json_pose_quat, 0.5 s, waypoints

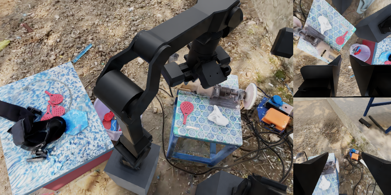R 352 -168 278, 76 0 -65, 1 -100 2, 86. L 239 82 164, 1 4 -100, -73 68 2, 22. Camera -131 70 639, 48 19 -86, 38 -93 0
{"right": {"position": [0.352, -0.168, 0.278], "rotation": [0.007, 0.908, 0.011, 0.418], "gripper": 0.086}, "left": {"position": [0.239, 0.082, 0.164], "rotation": [0.015, -0.399, 0.917, 0.017], "gripper": 0.022}}

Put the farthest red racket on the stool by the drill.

{"right": {"position": [0.351, -0.168, 0.278], "rotation": [0.006, 0.908, 0.011, 0.418]}, "left": {"position": [0.308, 0.174, 0.146], "rotation": [0.007, -0.727, 0.686, 0.019], "gripper": 0.023}}
